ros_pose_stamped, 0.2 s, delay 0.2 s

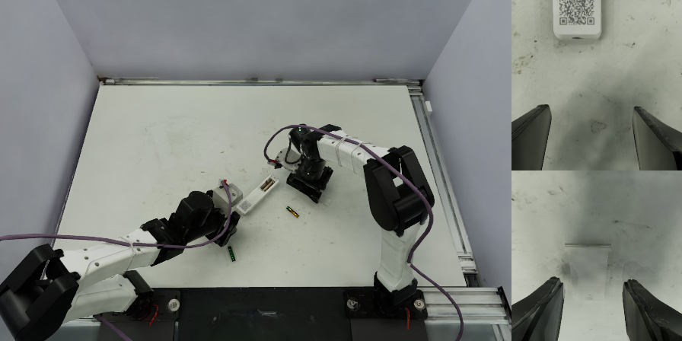R 309 -165 23, 3 2 -100, 87 -49 1, 37. L 206 94 54, 54 -56 -63, -70 -71 3, 56. Camera -159 13 945, 51 0 -86, -1 -100 -1
right_pose: {position: {x: 0.3086, y: -0.1653, z: 0.0229}, orientation: {x: -0.864, y: -0.503, z: -0.015, w: 0.001}}
right_gripper: {position: 0.0367}
left_pose: {position: {x: 0.2059, y: 0.0938, z: 0.0539}, orientation: {x: 0.839, y: -0.335, z: 0.390, w: 0.176}}
left_gripper: {position: 0.0556}

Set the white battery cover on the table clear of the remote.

right_pose: {position: {x: 0.3033, y: -0.1681, z: 0.0095}, orientation: {x: -0.864, y: -0.503, z: 0.008, w: -0.001}}
right_gripper: {position: 0.0364}
left_pose: {position: {x: 0.2058, y: 0.0937, z: 0.0537}, orientation: {x: 0.839, y: -0.336, z: 0.389, w: 0.177}}
left_gripper: {position: 0.0563}
